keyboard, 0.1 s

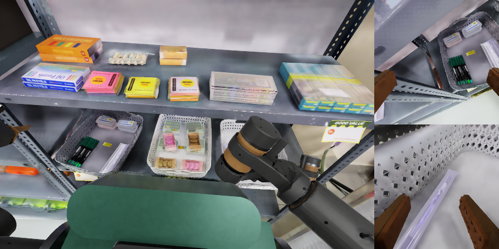R 234 649 448, -50 49 71, 82 0 57, 40. L -449 353 341, 6 61 79, 82 42 -39, 72. Camera 697, 3 72 69, 100 -4 0

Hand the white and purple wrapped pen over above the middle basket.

R> a1 f3 w2 x5
